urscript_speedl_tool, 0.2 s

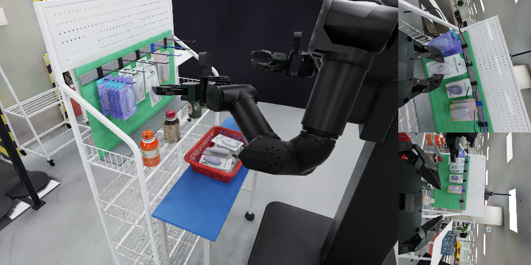R 205 340 1123, -96 -7 28, 29 -9 95, 89. L -151 381 890, -91 10 40, 41 26 87, 38. Camera 618, 0 54 84, 100 0 0

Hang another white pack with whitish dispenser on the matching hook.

speedl(in_tool([0.000, 0.000, 0.000, 0.00, 0.00, 0.00]), a=5) # right
rq_move(0) # right
speedl(in_tool([-0.009, 0.005, 0.062, 0.00, 0.00, 0.00]), a=5) # left
rq_move(190) # left
